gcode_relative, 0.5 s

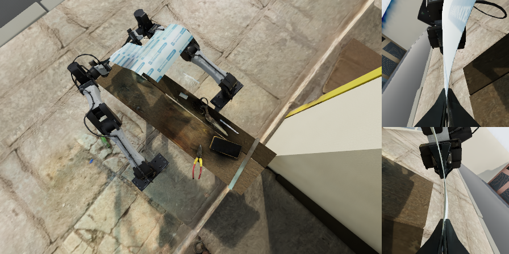R 608 -83 102, 9 99 -6, 80 -3 59, 2. L 596 35 119, 16 -97 -17, -72 0 -69, 3. Camera -110 132 1077, 12 -14 -98, -72 -69 1

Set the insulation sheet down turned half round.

T1 G91 G1 X-0.7 Y1.6 Z0.0 A0.0 B0.1 C-0.1 S0.1
T2 G91 G1 X-0.9 Y-0.4 Z-0.8 A-0.2 B0.3 C0.0 S39.6
